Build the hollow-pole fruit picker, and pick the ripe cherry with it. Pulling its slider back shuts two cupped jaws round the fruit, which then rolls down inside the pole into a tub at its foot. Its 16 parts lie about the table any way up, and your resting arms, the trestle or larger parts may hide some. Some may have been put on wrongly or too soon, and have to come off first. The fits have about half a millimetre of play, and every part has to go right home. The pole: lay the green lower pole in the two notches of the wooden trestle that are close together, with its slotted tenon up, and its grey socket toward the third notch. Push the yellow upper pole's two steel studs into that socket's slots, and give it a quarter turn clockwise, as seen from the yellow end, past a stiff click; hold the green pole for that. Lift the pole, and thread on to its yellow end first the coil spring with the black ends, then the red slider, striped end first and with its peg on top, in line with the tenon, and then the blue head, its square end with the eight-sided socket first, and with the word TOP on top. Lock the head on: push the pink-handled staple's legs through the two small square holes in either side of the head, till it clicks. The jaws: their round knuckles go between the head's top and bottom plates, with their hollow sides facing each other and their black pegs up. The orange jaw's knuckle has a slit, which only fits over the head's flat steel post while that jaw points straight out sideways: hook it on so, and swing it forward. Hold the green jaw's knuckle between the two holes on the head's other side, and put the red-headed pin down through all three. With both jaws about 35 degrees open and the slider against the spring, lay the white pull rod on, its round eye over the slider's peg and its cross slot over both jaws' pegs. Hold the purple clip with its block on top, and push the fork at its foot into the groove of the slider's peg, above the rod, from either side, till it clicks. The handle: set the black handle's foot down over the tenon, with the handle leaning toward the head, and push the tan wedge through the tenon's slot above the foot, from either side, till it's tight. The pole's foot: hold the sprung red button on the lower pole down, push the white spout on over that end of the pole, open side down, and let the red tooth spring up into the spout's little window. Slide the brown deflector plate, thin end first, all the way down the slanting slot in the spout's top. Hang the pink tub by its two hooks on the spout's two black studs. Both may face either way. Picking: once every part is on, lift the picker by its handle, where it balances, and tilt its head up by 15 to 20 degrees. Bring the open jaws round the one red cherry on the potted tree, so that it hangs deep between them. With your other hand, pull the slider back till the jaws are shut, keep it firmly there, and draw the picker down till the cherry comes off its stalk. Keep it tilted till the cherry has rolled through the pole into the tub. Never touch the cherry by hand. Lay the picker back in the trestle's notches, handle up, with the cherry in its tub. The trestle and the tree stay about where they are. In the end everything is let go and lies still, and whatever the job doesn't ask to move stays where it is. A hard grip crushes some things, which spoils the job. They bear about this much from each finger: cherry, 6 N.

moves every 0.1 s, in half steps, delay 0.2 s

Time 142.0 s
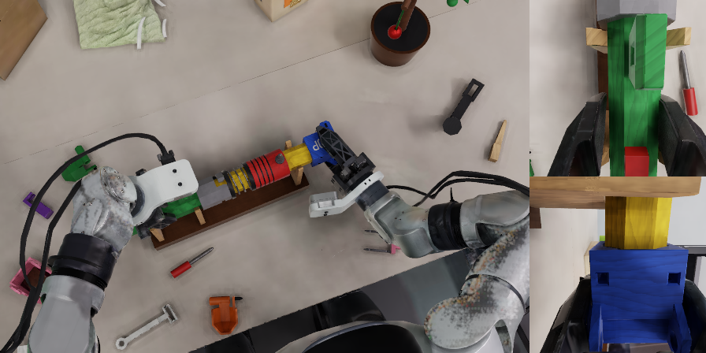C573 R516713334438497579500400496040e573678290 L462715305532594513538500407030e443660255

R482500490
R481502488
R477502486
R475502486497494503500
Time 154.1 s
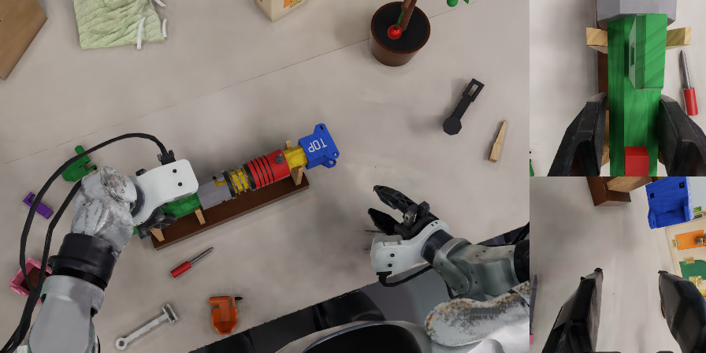C573 R538718307440546566506421561039e590656272 L462715305532594513538500407030e443660255

R537516470451504507500
R536516472451504507500
R538516473451504507500
R538514474454506506500
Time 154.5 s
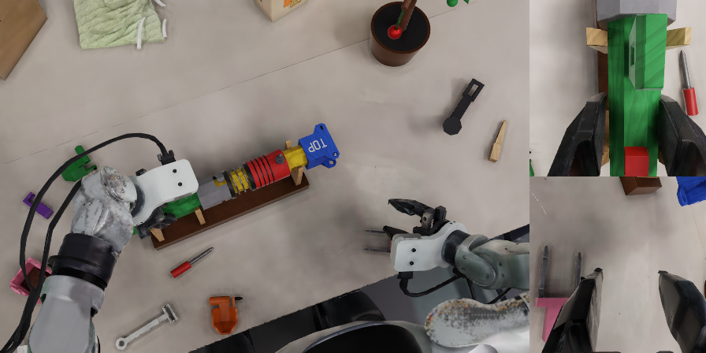C573 R544721301439561550508442581039e590650268 L462715305532594513538500407030e443660255

R540512475454506506500
R539512477456506505500
R537510483463506505500
R532508487470508503500
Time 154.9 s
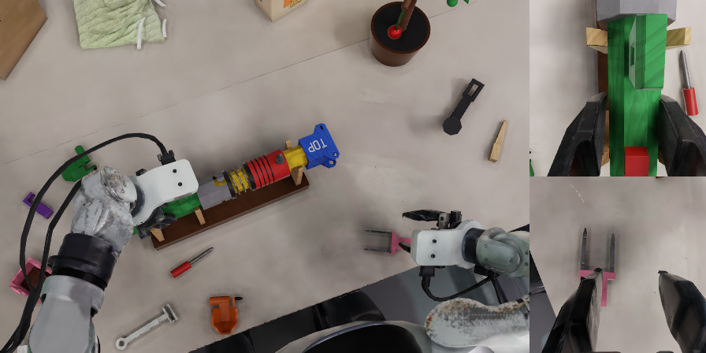C573 R549723296436570532509466594039e590649266 L462715305532594513538500407030e443660255

R523506495480508502500
R518506495485506501500
R518506495485506501500
R521506494483506501500
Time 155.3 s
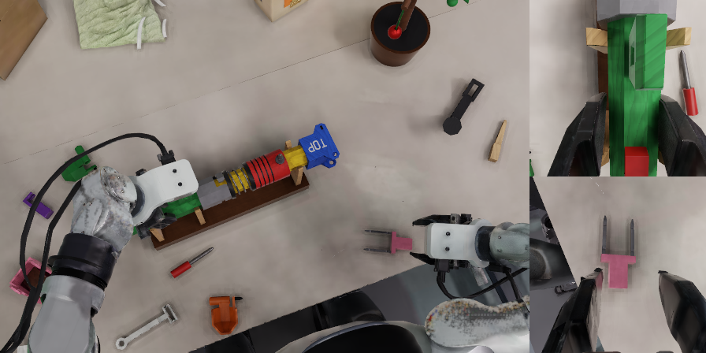C573 R552724293435573522510480597039e590649267 L462715305532594513538500407030e443660255

R521506494482506503500
R521506494482506503500
R518504497485506501500
R514502502492508499500
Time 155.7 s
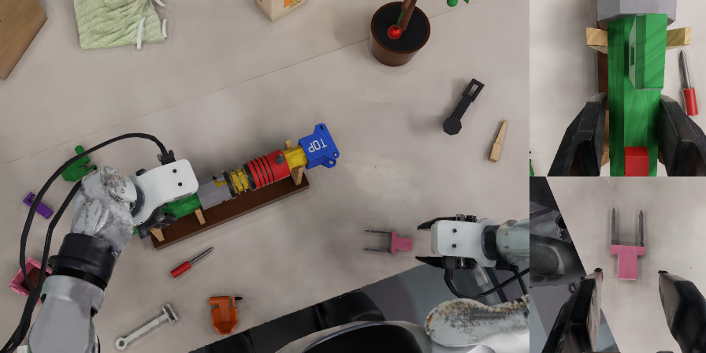C573 R555725291434574515511489599039e590649267 L462715305532594513538500407030e443660255

R509502505496506499500
R507502504498506499500
R507502504
R506502506
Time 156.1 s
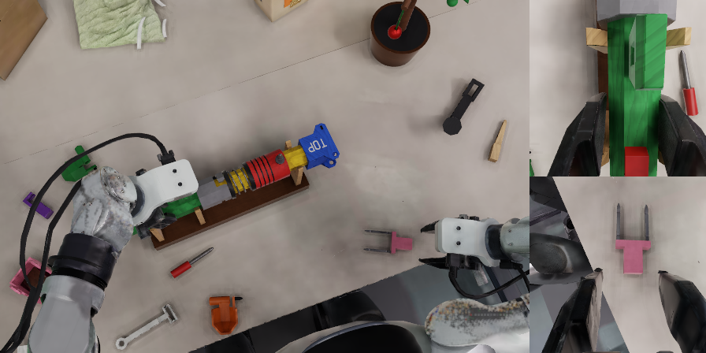C573 R555725291434574513511492599039e590650267 L462715305532594513538500407030e443660255

R507502504
R504500501
hold
hold
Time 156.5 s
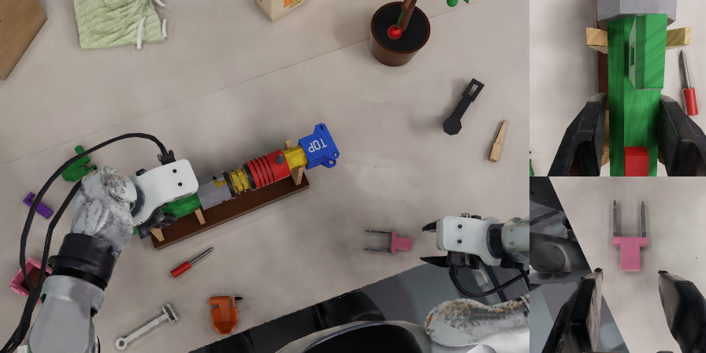C573 R556725292435575514513493599039e590650267 L462715305532594513538500407030e443660255

hold
R499506502
R496510505502500501500
R492514504501498503500
R492514504
R492514504
